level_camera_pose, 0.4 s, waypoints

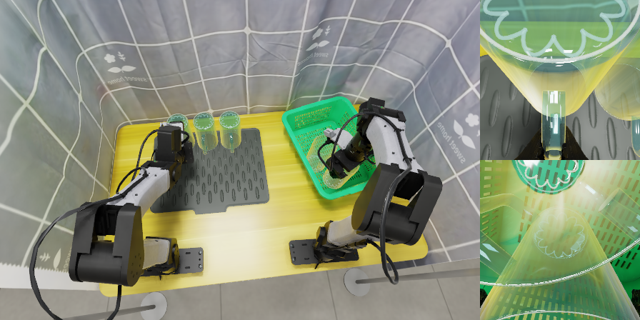R 325 729 347, 1 100 -1, 82 0 57, 94. L -199 749 432, -7 70 71, 100 0 9, 10. Camera 839, 0 89 45, 100 0 0
R581682337501600499582500557094 L450687358493570571600500509010

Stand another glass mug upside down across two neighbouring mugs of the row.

R581682337501600499582500557060 L450688357494570571600500509036
